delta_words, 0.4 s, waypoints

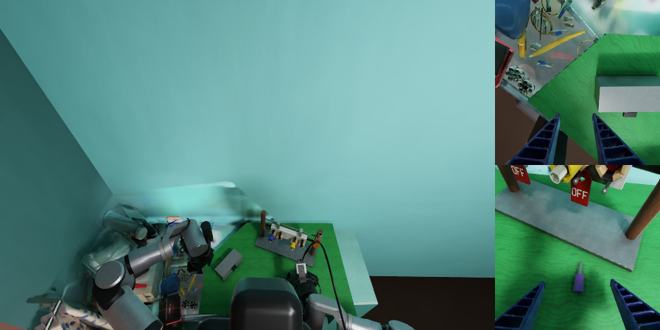R 215 1142 426, -3 61 79, 99 -6 9, 77. L -206 1045 409, -3 100 2, 65 0 76, 40. Camera 1267, -1 71 71, 100 2 0

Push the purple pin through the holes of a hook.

R right 3 down 22 near 6 tipaway 2 cw 7 tipleft 4 open 1 L right 0 open 1
